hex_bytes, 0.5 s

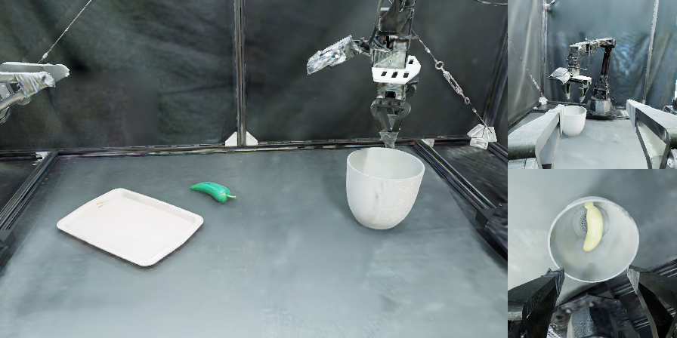R 223 264 627, 2 100 -1, 40 0 92, 66. L -238 134 490, 94 -30 17, 14 -12 -98, 68. Camera 431, 0 47 88, 100 0 0

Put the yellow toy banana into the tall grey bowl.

80A7FF7FD80080080000C800800800800800800000
